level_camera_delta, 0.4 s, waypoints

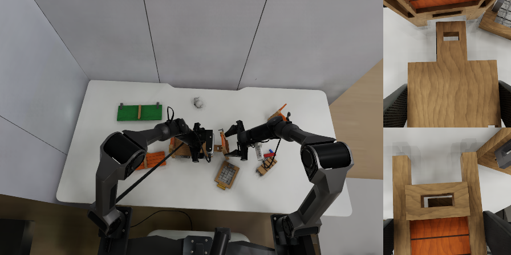R 153 886 326, -69 73 -3, 2 -2 -100, 80. L 63 919 327, 51 86 -3, -6 0 -100, 80. Camera 968, 1 91 42, 100 -1 0

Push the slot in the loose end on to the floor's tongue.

R493500500501500500489 L500500500500500500489
